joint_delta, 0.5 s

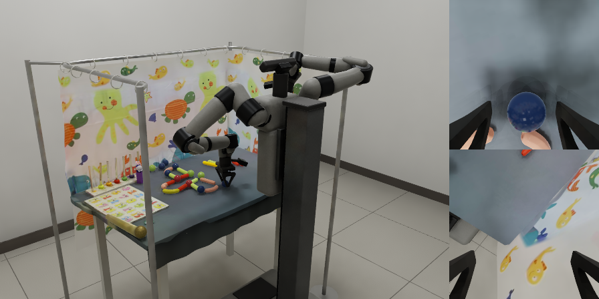R joints -134 100 -100 -141 68 80 -31, 198 -251 360, 29 1 -96, 62 -76 18, 89. L joints -35 47 -85 -133 -46 62 -70, 256 57 25, -1 0 -100, -94 33 1, 61. Camera -1063 1170 821, 72 -60 -34, -64 -77 0

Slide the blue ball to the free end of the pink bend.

L498499496502497501504465
